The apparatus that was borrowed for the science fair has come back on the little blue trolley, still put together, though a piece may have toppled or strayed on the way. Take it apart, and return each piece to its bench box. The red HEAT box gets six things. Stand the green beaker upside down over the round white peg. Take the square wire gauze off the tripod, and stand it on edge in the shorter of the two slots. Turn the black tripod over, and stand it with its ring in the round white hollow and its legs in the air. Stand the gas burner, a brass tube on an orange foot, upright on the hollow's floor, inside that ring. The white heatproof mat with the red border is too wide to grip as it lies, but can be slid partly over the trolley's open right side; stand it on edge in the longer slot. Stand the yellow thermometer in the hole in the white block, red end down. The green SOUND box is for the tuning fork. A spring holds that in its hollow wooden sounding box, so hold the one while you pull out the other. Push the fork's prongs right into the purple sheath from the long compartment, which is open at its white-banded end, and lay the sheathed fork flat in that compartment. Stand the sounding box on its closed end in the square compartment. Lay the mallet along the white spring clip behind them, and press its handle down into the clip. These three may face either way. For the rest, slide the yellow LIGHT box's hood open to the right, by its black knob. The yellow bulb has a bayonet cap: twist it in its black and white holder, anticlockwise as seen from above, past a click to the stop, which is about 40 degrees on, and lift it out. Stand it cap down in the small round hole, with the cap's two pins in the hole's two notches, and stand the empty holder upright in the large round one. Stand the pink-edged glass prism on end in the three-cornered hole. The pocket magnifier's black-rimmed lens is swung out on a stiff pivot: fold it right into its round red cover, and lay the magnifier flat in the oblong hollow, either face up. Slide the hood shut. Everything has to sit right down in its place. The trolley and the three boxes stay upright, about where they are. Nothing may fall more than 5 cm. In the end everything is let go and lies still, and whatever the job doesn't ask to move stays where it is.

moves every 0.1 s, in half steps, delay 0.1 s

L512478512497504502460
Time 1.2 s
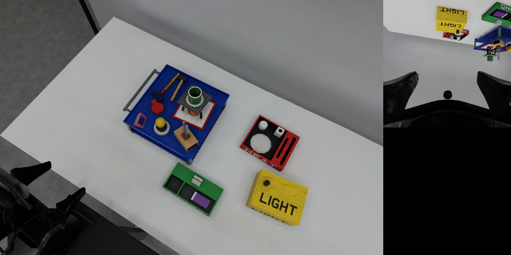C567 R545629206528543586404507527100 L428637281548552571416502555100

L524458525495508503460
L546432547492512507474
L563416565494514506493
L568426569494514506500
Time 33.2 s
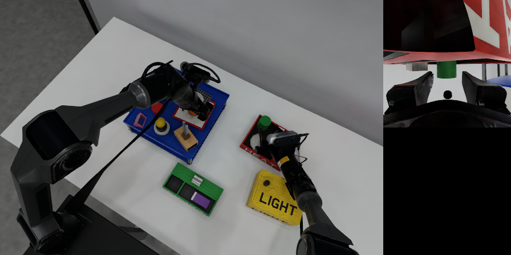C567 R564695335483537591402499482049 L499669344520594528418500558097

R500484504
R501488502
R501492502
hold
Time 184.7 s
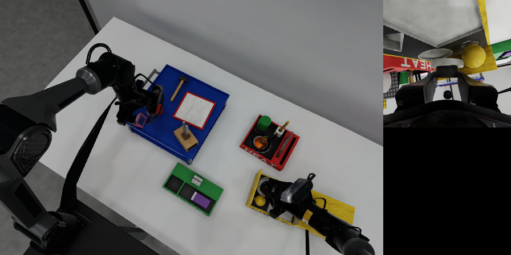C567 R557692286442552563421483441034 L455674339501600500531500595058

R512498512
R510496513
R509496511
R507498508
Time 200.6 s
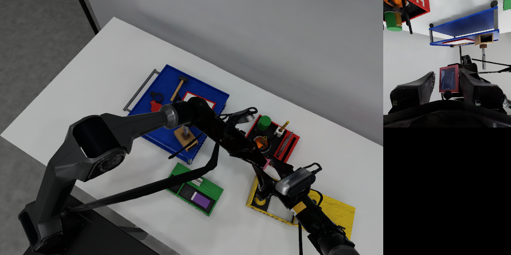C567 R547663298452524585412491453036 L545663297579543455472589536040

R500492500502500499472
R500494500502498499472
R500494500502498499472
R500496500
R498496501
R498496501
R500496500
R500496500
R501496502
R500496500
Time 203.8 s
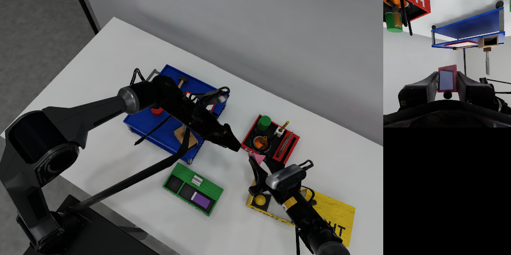C567 R543665301459528587409494459029 L523647303577551463466583545050

R473552518483522487490 L425474525519486512500
R474558515481522488490 L422478529520484514500
R474564515480520489490 L420482530520482514500
R476566514478520490490 L422484529520482514500
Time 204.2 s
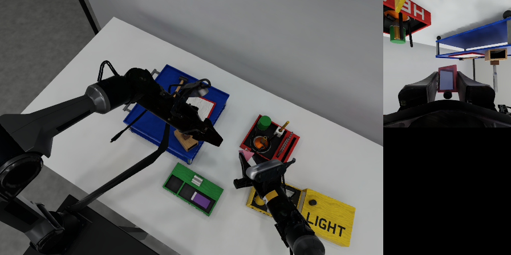C567 R538672305472538588405497470029 L511641305575559472459576550050

R474566515478518490490 L420488530521482516500
R473564518478518490490 L416492530522480517500
R472564519478516490490 L414494531522480517500
R468568516477514492490 L412498532522478517500
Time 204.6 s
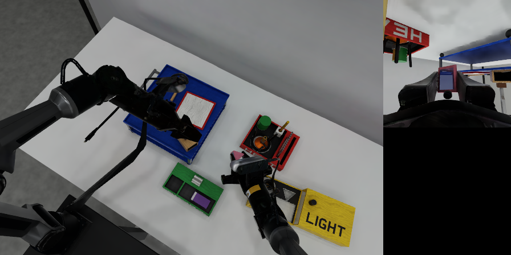C567 R533683307483551585402500481029 L497638307572568484449567554050

R464570514477512497490 L411500533520476518500
R462570510477512497490 L413500534519476517500
R470560508483508498490 L412502535520476518500
R477548504487504498490 L412502535520474518500
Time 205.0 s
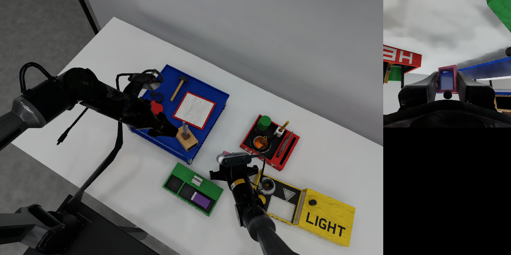C567 R527694310491562578401500488029 L483637310566575498438556555050

R481538504492502498490 L413504534520474518500
R490522503 L413504534519474517500
R494510501 L412504535520474518500
L418504534517474518500
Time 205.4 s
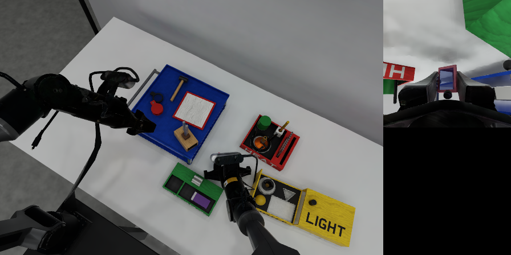C567 R525700310493565575400500490029 L469637313558581512427545551050

L415504533517474518500
L411504533518472519500
L417502532517474518500
L417500532517472518500
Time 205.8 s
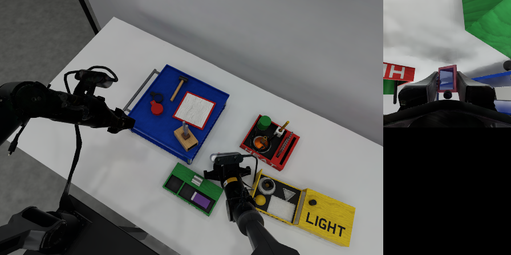C567 R525700310493566575400500490029 L455637316547585525417533545050

L412500532517472518500
L419500531516474519500
L416498530516474519500
L417496528516474519500
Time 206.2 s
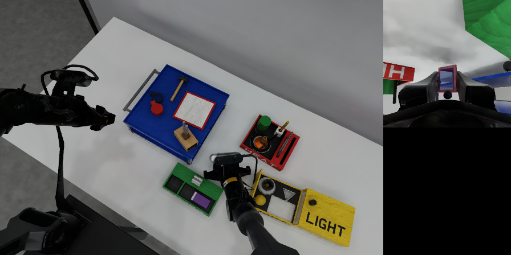C567 R524700310493566575401500490029 L442638319534587536409521535050

L420496526515474517500
L446496522512482512500
L454496520511484510500
L457494518511486510500
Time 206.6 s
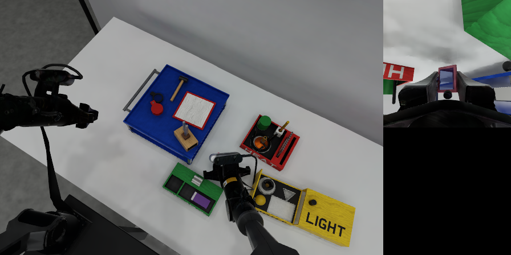C567 R524700310493566575401500490029 L432638321523587543404512526050

L457494518511486510500
L462492518509488508500
L468494516508488507500
L472494516508490507500
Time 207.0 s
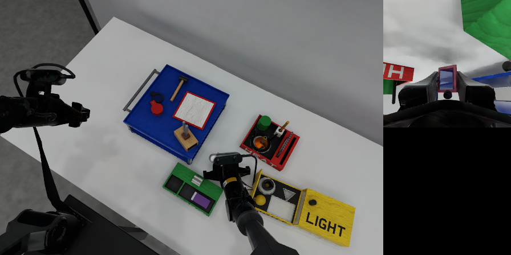C567 R524700310493566575401500490029 L426637322516587547402507521050

L474494515507490505500
L474494515509492504500
L474494515509492504500
L479494515507494505500
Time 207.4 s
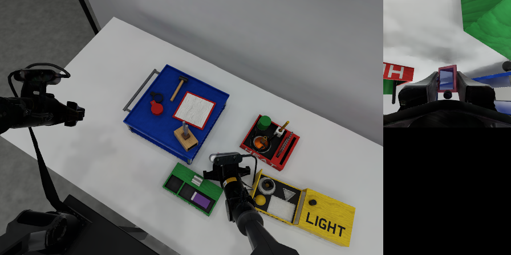C567 R524700310493566575401500490029 L423637322513587548402505517050

L485494514507496505500
L489494513506496503500
L492494514506496503500
L494494513505498501500
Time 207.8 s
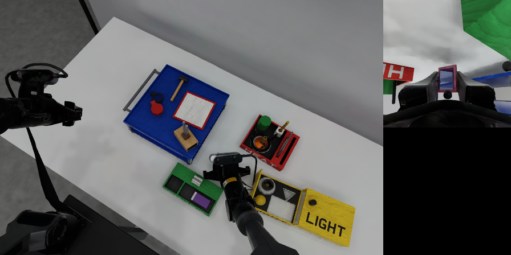C567 R524700310493566575401500490029 L422637322511587549401504516050

L494494513505498501500
L495494512
L498496508
L499498505
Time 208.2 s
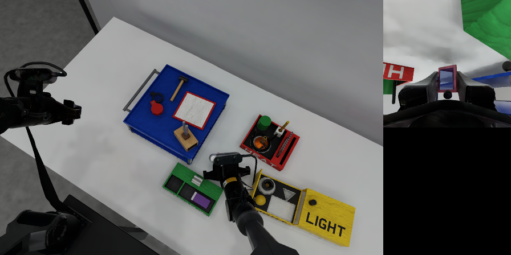C567 R524700310493566575401500490029 L421637323510586551401503515050

hold
hold
hold
R501500502504500502490
R500502504
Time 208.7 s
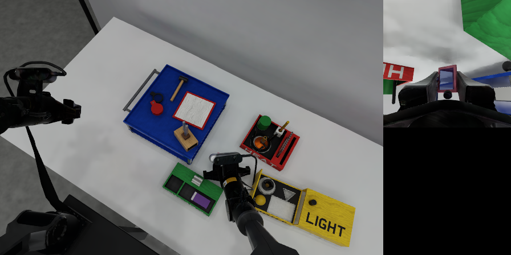C567 R524700310493565575401500490029 L421636324510585551401503515050

R500506504
R501512502
R501514502
R501514502
